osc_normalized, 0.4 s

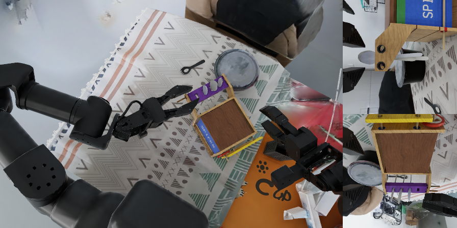R 452 -152 239, 40 65 -65, 34 55 76, 56. L 405 79 218, 82 -51 -27, 53 85 0, 37. Camera 164 18 1035, 19 11 -98, 49 -87 0

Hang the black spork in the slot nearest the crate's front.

[0.000, 0.000, 0.000, 0.000, 0.000, 0.000, -0.05, -0.005, 0.011, 0.008, -0.013, 0.033, 0.041, 0.29]
